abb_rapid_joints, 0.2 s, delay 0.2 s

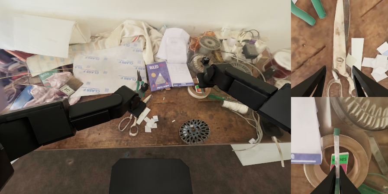R joints -37 34 59 -74 -58 -25 58, 608 -256 42, 27 3 -96, 11 -99 0, 6. L joints 35 -27 -77 95 46 30 -69, 469 79 37, 14 -10 -99, -58 -81 0, 47. Torso joints 11. Base. Camera 218 27 600, 49 1 -87, 1 -100 -1
T_ROB_R: MoveAbsJ [-37.5,34.0,58.9,-73.6,-57.5,-25.3,58.1], vmax, fine, tool0;
T_ROB_R: g_MoveTo 5.7;
T_ROB_L: MoveAbsJ [34.9,-26.8,-76.8,94.7,46.4,30.3,-68.9], vmax, fine, tool0;
T_ROB_L: g_MoveTo 47.1;
Set_torso [10.8];
Set_base [0.0,0.0,0.0];

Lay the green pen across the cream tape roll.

T_ROB_R: MoveAbsJ [-37.3,34.0,59.0,-73.4,-57.5,-25.2,58.1], vmax, fine, tool0;
T_ROB_R: g_MoveTo 1.0;
T_ROB_L: MoveAbsJ [35.1,-26.7,-77.1,94.7,46.5,30.3,-68.9], vmax, fine, tool0;
T_ROB_L: g_MoveTo 48.6;
